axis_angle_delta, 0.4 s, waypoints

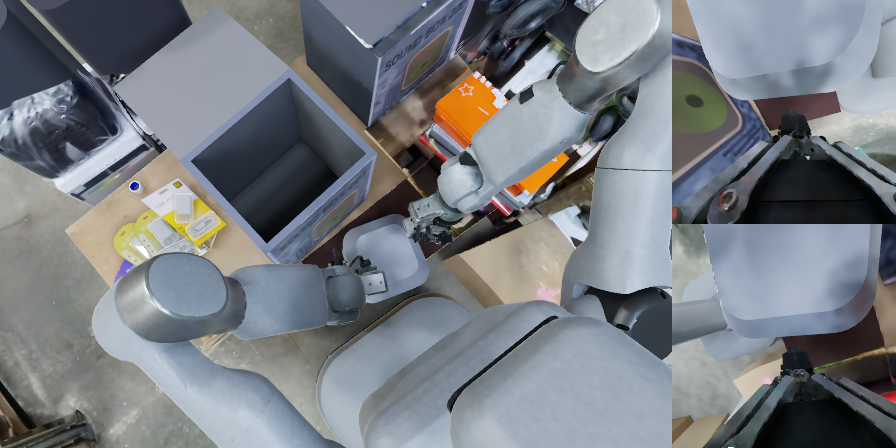R 236 -192 93, -12 16 -98, 96 -24 -15, 0. L 286 15 92, 16 -17 -97, -90 38 -21, 0. Camera 199 91 1204, 17 -12 -98, -58 -82 0

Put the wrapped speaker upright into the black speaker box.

right position: -0.3 0.7 -3.0; rotation: 0.20 0.98 0.05 0.5
left position: -0.3 -0.5 -3.0; rotation: -0.44 0.47 0.76 1.1; gripper: 0.1
